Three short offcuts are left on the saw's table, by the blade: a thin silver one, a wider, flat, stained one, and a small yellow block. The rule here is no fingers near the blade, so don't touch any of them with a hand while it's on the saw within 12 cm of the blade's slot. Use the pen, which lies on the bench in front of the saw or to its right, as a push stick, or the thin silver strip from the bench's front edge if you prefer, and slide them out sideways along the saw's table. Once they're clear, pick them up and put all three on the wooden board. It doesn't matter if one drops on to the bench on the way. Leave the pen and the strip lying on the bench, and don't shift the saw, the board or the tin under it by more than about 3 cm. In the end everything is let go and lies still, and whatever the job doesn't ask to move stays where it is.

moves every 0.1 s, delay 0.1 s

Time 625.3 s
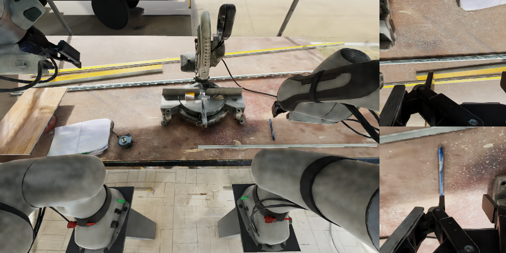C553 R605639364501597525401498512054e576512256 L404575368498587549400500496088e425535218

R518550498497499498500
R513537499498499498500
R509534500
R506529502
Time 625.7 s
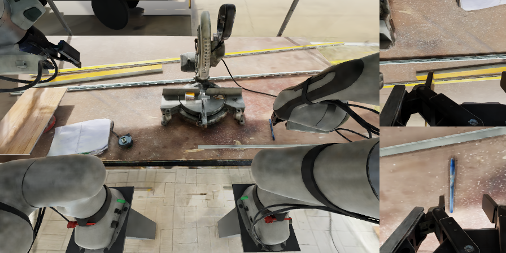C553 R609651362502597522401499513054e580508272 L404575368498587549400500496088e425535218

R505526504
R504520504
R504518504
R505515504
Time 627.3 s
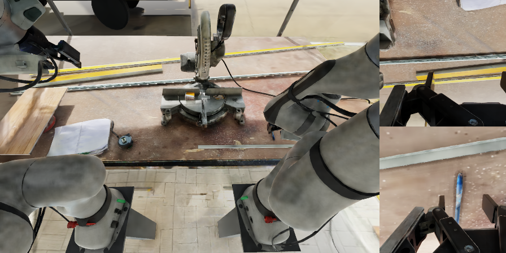C553 R611666362501598522401499512054e589510295 L404575368498587549400500496088e425535218

R504499502
R502499502
hold
hold
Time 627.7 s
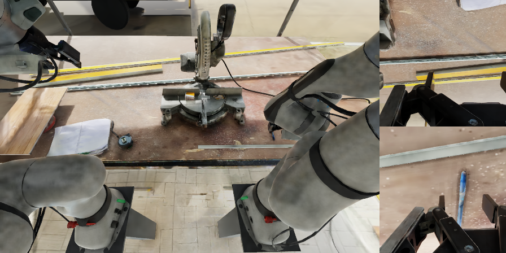C553 R612665363502597522401500512054e589510295 L404575368498587549400500496088e425535218

hold
hold
hold
hold
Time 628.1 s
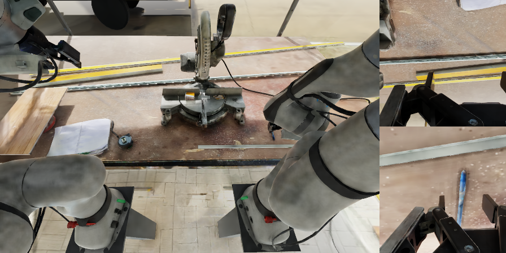C553 R611665363503597522401500512054e588510296 L404575368498587549400500496088e425535218

hold
hold
R501500499
hold
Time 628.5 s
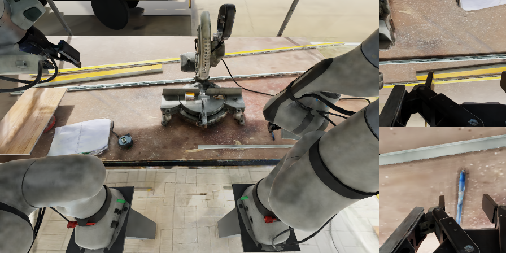C553 R611665363503597522401500512054e588510296 L404575368498587549400500496088e425535218

hold
hold
hold
hold
R499502497500500500481
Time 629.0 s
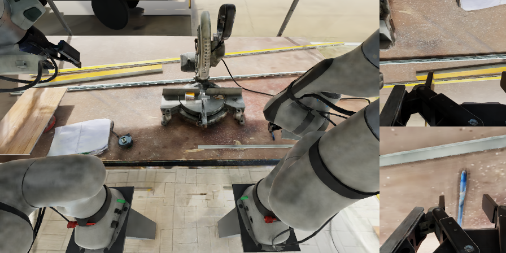C553 R612665363503597522401500512054e588510296 L404575368498587549400500496088e425535218

R498504495500501500481
R498504494500501500482
R496506492
R494507491
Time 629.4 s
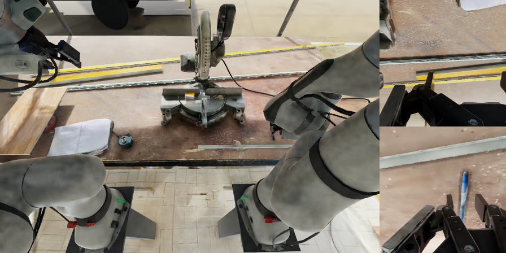C553 R612666362503597522401500513035e588510296 L404575368498587549400500496088e425535218

R494507491
R494507491500501500500
R494507491
R494506491
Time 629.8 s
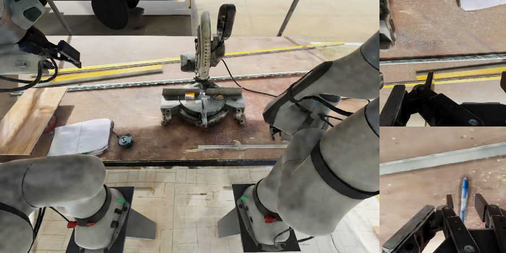C553 R612667361504597522401501514035e589510297 L404575368498587549400500496088e425535218

R494507493
R494507495
R494507496500500501492
R493507497500499501492
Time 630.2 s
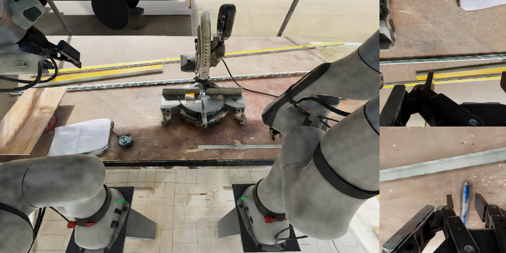C553 R612668359505597522401501515035e590511298 L404575368498587549400500496088e425535218

R494508497500499502486
R494508497500499502494
R494509498501499502495
R492510500
